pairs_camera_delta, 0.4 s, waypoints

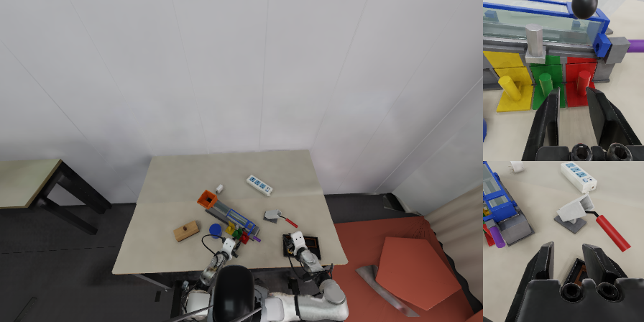R 221 367 941, -35 -30 89, 91 -32 25, 28. L -16 415 1017, 55 -36 75, 81 45 -38, 26. Camera 1093, -3 -65 -76

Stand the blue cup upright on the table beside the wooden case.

R: position x=+0 y=+0 z=+0 grip=+1 | L: position x=-38 y=-20 z=-12 rotation rx=-1.6 ry=+2.4 rz=+4.1 grip=+5
